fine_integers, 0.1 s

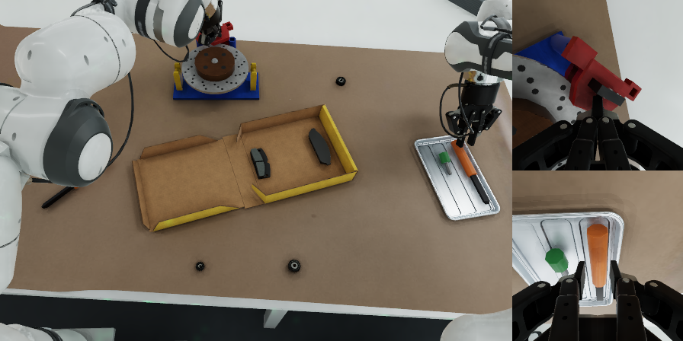R 550 -550 51, -47 -12 -88, 19 -98 3, 29. L 831 125 113, 45 -15 -88, 84 -27 48, 0. Camera -9 7 837, 49 -1 -87, 4 -100 4
54998,-55018,5109,29596,2777,-7581,2918,83071,12497,11275,21905,15902,3996,0

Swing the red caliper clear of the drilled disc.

54809,-55032,6281,29667,3286,-7949,2989,85985,13332,11307,21221,15666,4661,5
